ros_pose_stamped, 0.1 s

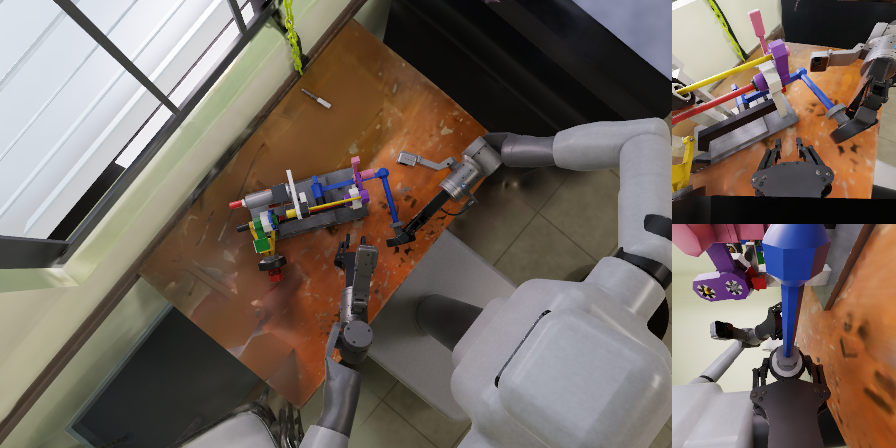R 277 -62 66, 12 99 -3, 1 -3 -100, 66. L 353 7 51, 48 -66 -58, -84 -53 -10, 28. Camera 368 78 1330, 3 -6 -100, -78 -62 1
right_pose: {position: {x: 0.2767, y: -0.0621, z: 0.0660}, orientation: {x: -0.717, y: 0.039, z: -0.044, w: 0.694}}
right_gripper: {position: 0.0661}
left_pose: {position: {x: 0.3529, y: 0.0070, z: 0.0514}, orientation: {x: 0.767, y: -0.451, z: 0.419, w: 0.183}}
left_gripper: {position: 0.0277}

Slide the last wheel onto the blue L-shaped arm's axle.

right_pose: {position: {x: 0.2809, y: -0.0654, z: 0.0651}, orientation: {x: -0.718, y: 0.038, z: -0.043, w: 0.694}}
right_gripper: {position: 0.0246}
left_pose: {position: {x: 0.3528, y: 0.0072, z: 0.0513}, orientation: {x: 0.766, y: -0.451, z: 0.420, w: 0.183}}
left_gripper: {position: 0.0286}
